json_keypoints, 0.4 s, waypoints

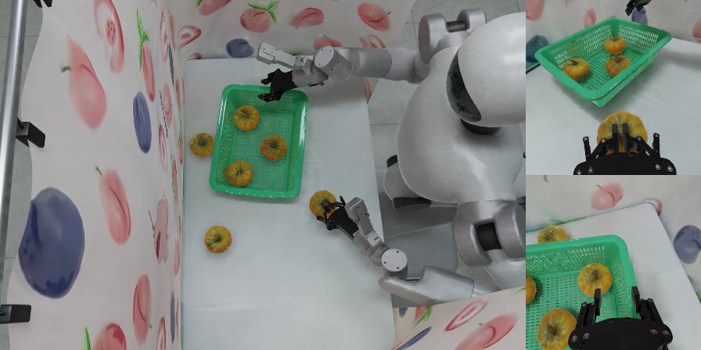R 402 -280 163, 66 -17 -73, -24 -97 1, 44. L 248 65 119, 52 -73 -43, -82 -58 0, 6. Camera 438 336 1294, -1 -30 -95, -100 5 0
{"right": {"points": [322.4, -259.5, 250.1, 409.6, -249.3, 162.4, 394.1, -310.9, 162.8]}, "left": {"points": [185.6, 152.8, 170.7, 237.5, 57.1, 118.7, 258.9, 72.2, 118.7]}}

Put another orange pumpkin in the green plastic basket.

{"right": {"points": [322.3, -259.6, 250.3, 409.6, -248.9, 162.5, 394.0, -311.3, 162.9]}, "left": {"points": [243.1, 89.6, 231.6, 264.9, -20.8, 188.8, 284.2, -15.9, 190.4]}}
